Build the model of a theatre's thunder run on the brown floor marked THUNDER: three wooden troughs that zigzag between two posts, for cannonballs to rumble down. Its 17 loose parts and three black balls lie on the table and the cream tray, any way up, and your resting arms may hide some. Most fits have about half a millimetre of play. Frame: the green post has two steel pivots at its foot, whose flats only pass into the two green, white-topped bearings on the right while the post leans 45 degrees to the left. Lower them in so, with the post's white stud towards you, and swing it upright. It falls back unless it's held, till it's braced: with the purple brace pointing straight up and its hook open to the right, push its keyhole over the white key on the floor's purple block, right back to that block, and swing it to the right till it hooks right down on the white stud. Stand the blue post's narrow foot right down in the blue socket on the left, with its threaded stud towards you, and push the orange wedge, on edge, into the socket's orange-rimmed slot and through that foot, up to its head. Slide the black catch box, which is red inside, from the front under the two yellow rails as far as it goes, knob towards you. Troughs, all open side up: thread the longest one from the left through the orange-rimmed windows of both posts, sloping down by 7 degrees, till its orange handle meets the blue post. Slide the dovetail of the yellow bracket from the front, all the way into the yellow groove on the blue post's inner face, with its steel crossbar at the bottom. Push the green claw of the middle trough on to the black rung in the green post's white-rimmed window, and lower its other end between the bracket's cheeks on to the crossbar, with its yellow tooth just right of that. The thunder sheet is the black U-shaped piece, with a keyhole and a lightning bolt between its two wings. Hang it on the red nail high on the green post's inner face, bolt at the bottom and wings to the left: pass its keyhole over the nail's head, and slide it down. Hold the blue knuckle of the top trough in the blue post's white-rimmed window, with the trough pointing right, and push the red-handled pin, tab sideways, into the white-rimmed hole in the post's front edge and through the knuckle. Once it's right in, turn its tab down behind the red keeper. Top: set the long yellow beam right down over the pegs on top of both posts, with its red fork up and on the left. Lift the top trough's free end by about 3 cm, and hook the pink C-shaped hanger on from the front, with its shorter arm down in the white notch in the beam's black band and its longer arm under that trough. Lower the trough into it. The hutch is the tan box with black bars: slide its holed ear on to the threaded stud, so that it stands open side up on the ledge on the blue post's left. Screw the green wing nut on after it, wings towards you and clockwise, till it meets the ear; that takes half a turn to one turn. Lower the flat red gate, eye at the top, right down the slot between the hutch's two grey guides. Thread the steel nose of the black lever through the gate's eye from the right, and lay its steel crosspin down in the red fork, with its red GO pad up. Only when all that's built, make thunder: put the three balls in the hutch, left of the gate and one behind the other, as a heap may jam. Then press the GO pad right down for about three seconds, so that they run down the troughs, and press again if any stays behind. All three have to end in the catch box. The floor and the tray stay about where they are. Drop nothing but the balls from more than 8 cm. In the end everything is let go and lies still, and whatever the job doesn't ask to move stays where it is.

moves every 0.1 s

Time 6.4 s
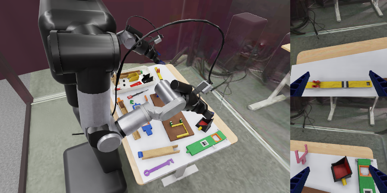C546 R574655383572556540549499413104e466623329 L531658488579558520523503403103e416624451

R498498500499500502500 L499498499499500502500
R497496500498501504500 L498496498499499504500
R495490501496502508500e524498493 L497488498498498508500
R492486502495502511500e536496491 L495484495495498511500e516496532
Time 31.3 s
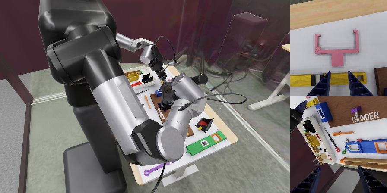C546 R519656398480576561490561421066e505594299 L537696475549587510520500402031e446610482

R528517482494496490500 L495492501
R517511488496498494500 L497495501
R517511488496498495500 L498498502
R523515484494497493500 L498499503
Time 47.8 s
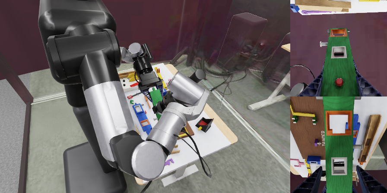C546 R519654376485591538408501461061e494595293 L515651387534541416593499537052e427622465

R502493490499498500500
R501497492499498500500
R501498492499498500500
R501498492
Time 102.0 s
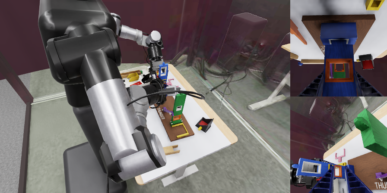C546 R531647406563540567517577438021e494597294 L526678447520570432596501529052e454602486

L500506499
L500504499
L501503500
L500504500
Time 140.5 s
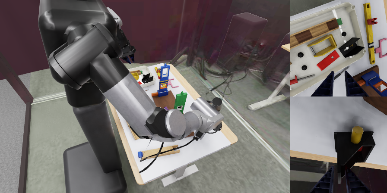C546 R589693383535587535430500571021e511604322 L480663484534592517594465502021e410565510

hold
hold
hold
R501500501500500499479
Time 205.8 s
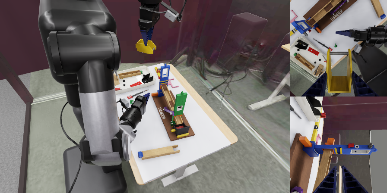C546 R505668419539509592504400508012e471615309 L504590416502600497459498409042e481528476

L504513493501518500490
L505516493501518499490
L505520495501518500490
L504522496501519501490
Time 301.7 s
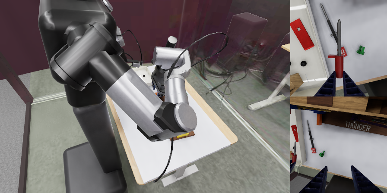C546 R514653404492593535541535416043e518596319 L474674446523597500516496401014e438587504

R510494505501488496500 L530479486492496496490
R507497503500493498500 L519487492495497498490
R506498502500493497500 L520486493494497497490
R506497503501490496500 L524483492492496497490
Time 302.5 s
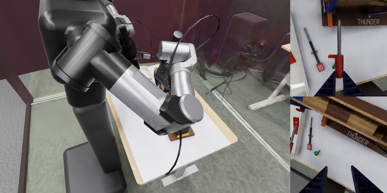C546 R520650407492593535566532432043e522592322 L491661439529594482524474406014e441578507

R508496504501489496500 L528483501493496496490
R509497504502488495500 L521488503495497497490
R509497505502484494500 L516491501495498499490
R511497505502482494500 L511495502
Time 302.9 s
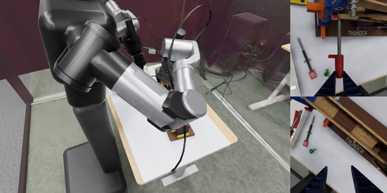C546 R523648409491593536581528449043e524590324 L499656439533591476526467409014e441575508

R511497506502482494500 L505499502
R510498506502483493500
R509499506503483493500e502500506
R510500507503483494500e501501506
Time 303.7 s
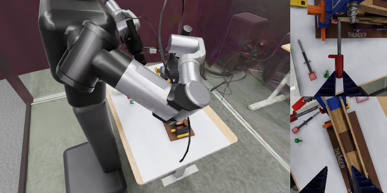C546 R532648416490592538599511499043e527587329 L500656440533591476527466410014e442574508

R509504509502485494500
R507503507502490496500
R505503506501493497500
R505502505501493497500
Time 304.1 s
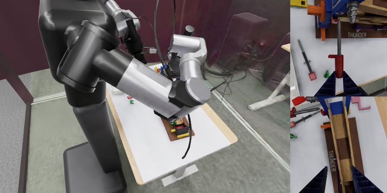C546 R534649418490592538599505514043e528587332 L500656440533591476527466410014e442574508

R504502505501493497500
R504502505501494497500
R503502504501496498500
R503502503500496499500
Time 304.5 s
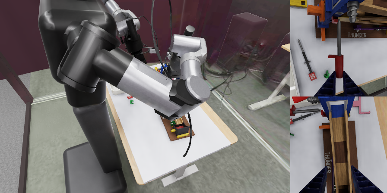C546 R536650420490592539598502522043e528587333 L500656440533591476527466410014e442574508

R503502504500495498500
R502501503500497499500
hold
hold
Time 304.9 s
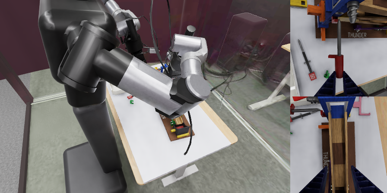C546 R536650421490592538597500525043e528586334 L500656440533591476527466410014e442574508

hold
hold
R499508503
R498514506
R498515505500499500500
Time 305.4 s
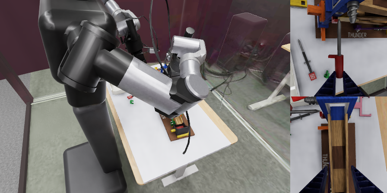C546 R536653423490592539597500526043e528588336 L500656440533591476527466410014e442574508

R499512503
R499510503
R499509502
R499508502
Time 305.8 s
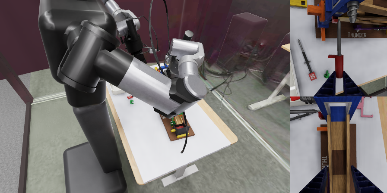C546 R535657424489592539597500526043e527589337 L500656440533591476527466410014e442574508

R500508501
R499508502
R499508501
R499505500
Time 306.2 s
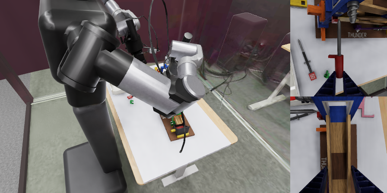C546 R535659425489592539597500526043e526590338 L500656440533591476527466410014e442574508

R500502499
hold
hold
R500501499500501500460
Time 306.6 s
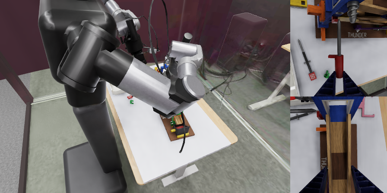C546 R535659425489592538597500526038e526590338 L500656440533591476527466410014e442574508

R500501500500500500460
R500500500500500500467
R500500500500500500467
R500500500500500500467
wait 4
R500498499500500500506
R500497499
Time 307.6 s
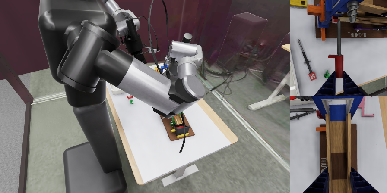C546 R535659425490592538597500526034e526590338 L500656440533591476527466410014e442574508

R500495499
R500494500
R500495501
R500497501
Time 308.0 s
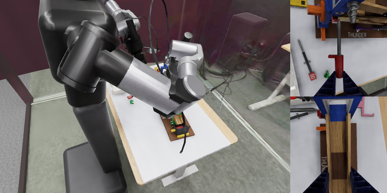C546 R535658425490592538597500526034e527590338 L500656440533591476527466410014e442574508

R500498501
R500498501
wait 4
R500498500
R500497500
hold
hold
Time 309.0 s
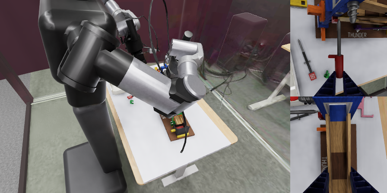C546 R535657425490592539597500526034e527590338 L500656440533591476527466410014e442574508

hold
hold
R500502500
R501503499
R501503499
R500502499
hold
R500502499
R500502499
R500502499
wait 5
R500501500
R500502500
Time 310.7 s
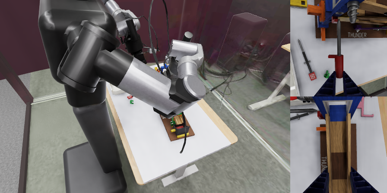C546 R535658425490592538597500526034e527590338 L500656440533591476527466410014e442574508

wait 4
R500499501
R499498501
R500498501
R500498501
R500498501
R500498501
R500498501
hold
hold
hold
L501500500502501501506
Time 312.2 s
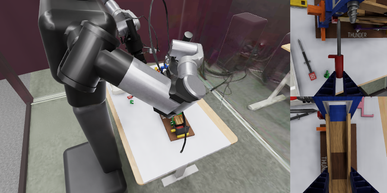C546 R535658425490592538597500526034e527590338 L500656440533591476527467409014e442574508

L502500501503501502500
L505499500
L506500501502501500500
L504500501
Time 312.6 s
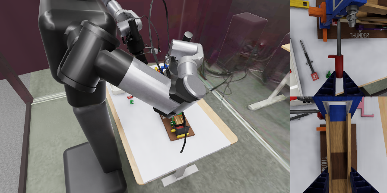C546 R535658425489592538597500526034e527590338 L501656440531592478526470408014e444575508

hold
hold
hold
L502499500
L502499500
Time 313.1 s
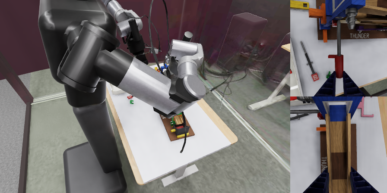C546 R535658425490592538597500526034e527590338 L501656440531593479526470408014e445575507

L504499501
L505499501
L506499501
L506499500
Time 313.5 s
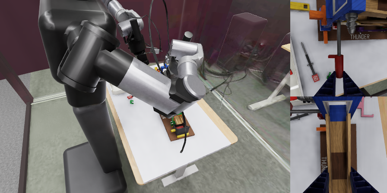C546 R535658425490592538597500526034e527590338 L503656441531593479526470408014e446575507

L507499501
L507499501
L508499501
L508499501
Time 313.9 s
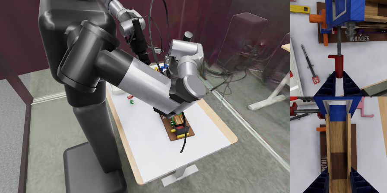C546 R535658425490592538597500526034e527590338 L505657441531593479526471408014e447575507

L508498501
L507498500
L507499500
L508499501
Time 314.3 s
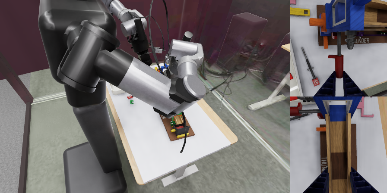C546 R535658425490592538597500526034e527590338 L507657442531593479526470408014e448575507

L508499501
L509498502
L508498501
L509498501
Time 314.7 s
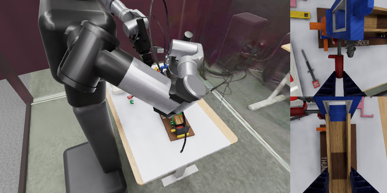C546 R535658425490592539597500526034e527590338 L509657442531593479526470408014e449575506

L509499501
L509499501
L508498501
L509498502
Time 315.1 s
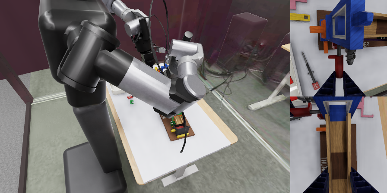C546 R535658425490592539597500526034e527590338 L511657443530593479526470408014e450575506

L509498502
L500500500500500500500
hold
hold
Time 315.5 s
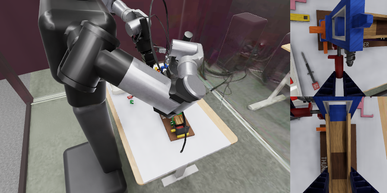C546 R535658425490592539597500526034e527590338 L511657443530593478526470408014e450575506

hold
hold
L501500500500500500508
L501500501
L500499501
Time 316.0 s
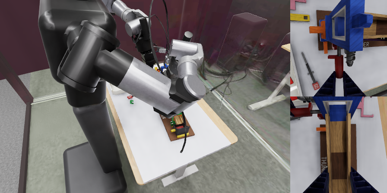C546 R535658425490592538597500526034e527590338 L511657443530593478526470408014e450575506

L500499501500499499500
L501499502
L502499501
L504499502
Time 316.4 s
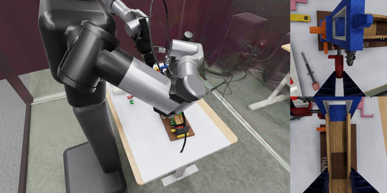C546 R535658425490592538597500526034e527590338 L511657443531593479526470408014e450575506

L507499502
L508499503
L509499503
L510499503
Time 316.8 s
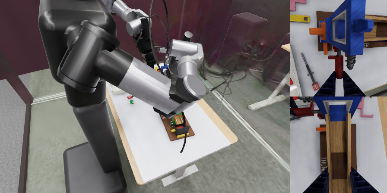C546 R535658425490592539597500526034e527590338 L513657443530593478526470408014e451575505

L511499504
L510498504
L510498504
L510498504
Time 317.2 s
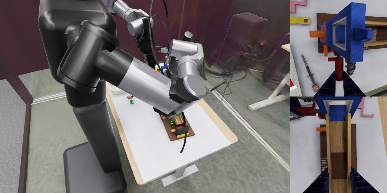C546 R535658425490592538597500526034e527590338 L514657444530593478526470408014e452575505

L509498503
L508498503
L503499501
L502499501
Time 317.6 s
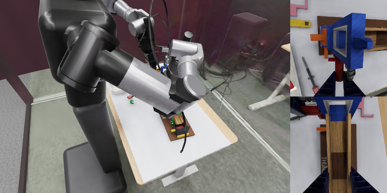C546 R535658425490592538597500526034e527590338 L516657444531593479526470408014e452575505

L502499501
L502499501
L502499500
L502499500
L502499500
L502499500
L502499500
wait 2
L501499500500500499514
L501499500500500499508
L498501499
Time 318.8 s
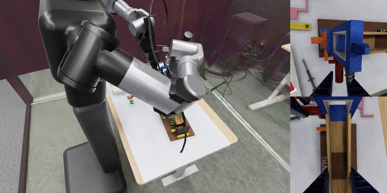C546 R535658425490592538597500526034e527590338 L517656445532592479526470408023e452575505

L497501499
L497501499
L496501499
L496501499
L497502499
L497502499
L497502499
L497502498
L496502498
L497501499
L497502499
L497502499
L497502499
L497502499
L497502499
L497501499
L498501499
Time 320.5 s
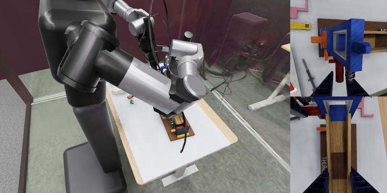C546 R535658425490592538597500526034e527590338 L517656445532592479526470408023e452575505

hold
L496500500498501499500
L493499500497502496500
L494499501498501497500
L497500499
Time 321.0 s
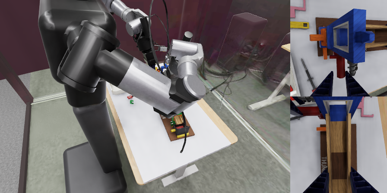C546 R535658425490592538597500526034e527590338 L515656445534591476523467409023e448574507

hold
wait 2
L500499500500500500495
L500499500500500500495
L500499500500500500495
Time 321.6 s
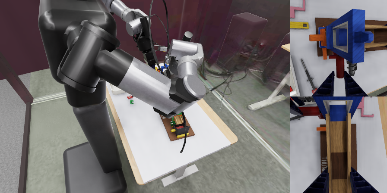C546 R535658425490592538597500526034e527590338 L515656444534591476523467409018e448574507

L500499500500500500495
L500500500500500500495
L500500501500500500495
L500500501500500500495
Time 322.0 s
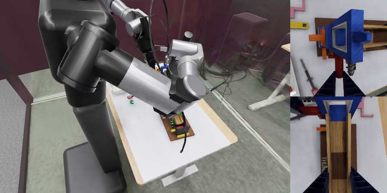C546 R535658425490592538597500526034e527590338 L515656444535591475523466409014e448574507

L500500501500500500495
L500500501500500500495
L500500501500500500508
hold
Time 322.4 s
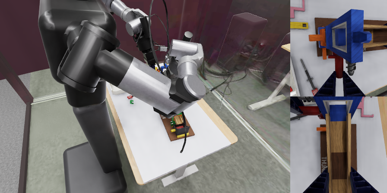C546 R535658425490592538597500526034e527590338 L515656444535591475523466409014e448574507

hold
hold
L501501501501499501500
L502501501
L503501502502499502500
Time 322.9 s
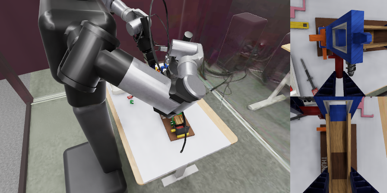C546 R535658425490592538597500526034e527590338 L515656444534591476524467409014e449574506

L504501502502499503500
L504501502
L503501502501499502500
L502501502
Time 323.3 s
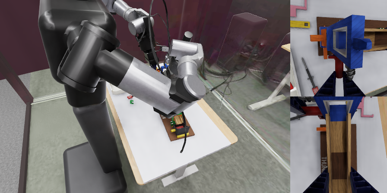C546 R535658425490592538597500526034e527590338 L516656444531592477526469409014e451574505

L502501502
L502501502
L502501502
L502500502
L502500502
L502501502
L502501502
R499500500501500500490 L502501502497500498490
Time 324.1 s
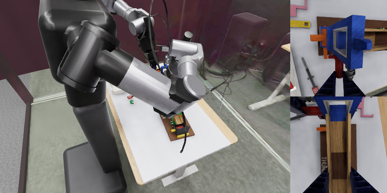C546 R535658425490592539597500526034e527590338 L516656444531592476526468409014e450574506

R499501500 L502501502492500497490
L502501503487499496490
R499501500501500501490 L502501503484499496490
L502501503483499495490
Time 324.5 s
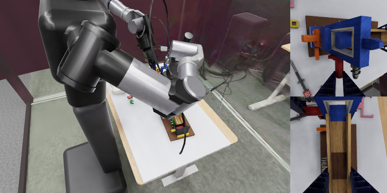C546 R535658425489591539597500526034e526590337 L516656444535584458522449417013e442574508

R499501500502501501490 L502501503482498495490
L502501503482498495490
R500501501 L502502503483498496490
L502502503483498496490
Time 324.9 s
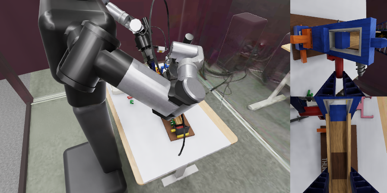C546 R535658425489591541597500525034e526591336 L516656444541568439518428433013e434579508

L502502502482499496490
L502502502482498496490
L502502502482498496490
L502502502482498496490
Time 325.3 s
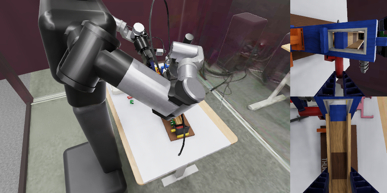C546 R535658425489591541597500525034e526591336 L516656444544547424513412454013e430592502

L502502502482498496490
L502502502482499496490
L502502502482499496490
L502502501485499497490
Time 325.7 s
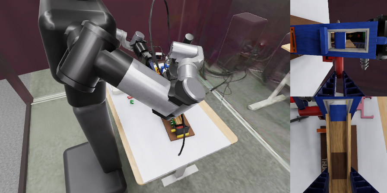C546 R535658425489591541597501525034e526591336 L516656444547523415507403478013e433603494

L502502501488499498490
L502502501494499499490
L502503501
L502502501
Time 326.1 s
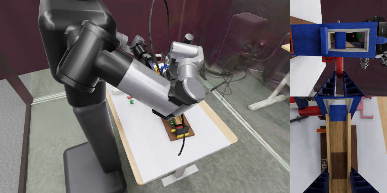C546 R535658425489590541597500525034e526591336 L516656444547515413505401486013e437606490

L502502500
L502502500
L502502500
L502502500
L502502500
R500500500500500500514 L501502500500499501514
R500500500500500500508 L501502500500499501508
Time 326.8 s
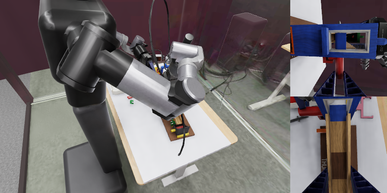C546 R535658425489590541597500525039e526591336 L517656445548515414506401486019e437606490

R500500500500500500505 L501501500500500500505
hold
hold
L500499498
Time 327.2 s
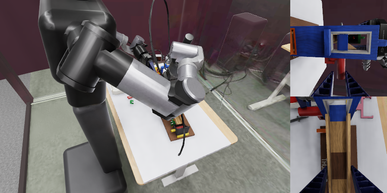C546 R535658425489590541597500525042e526591336 L517657445548516414506401486021e437606490

L500499498
hold
hold
L499499498
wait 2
